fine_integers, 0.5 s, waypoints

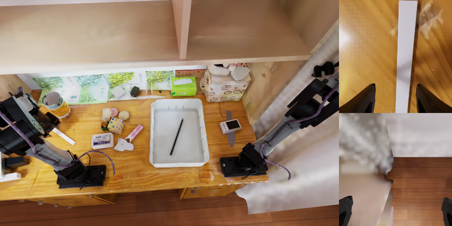R 270 -636 309, 47 -3 -88, -1 -100 3, 90. L 211 517 42, 4 7 -100, 82 -57 -1, 41. Camera -202 -12 858, 50 -3 -86, -6 -100 0
26965,-63626,30897,30187,-29,7517,8960,21061,51655,4173,-27427,-14332,-1124,4121

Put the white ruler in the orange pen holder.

26962,-63610,30904,30191,-28,7519,8960,22893,53121,3770,-27350,-13985,-1967,4058
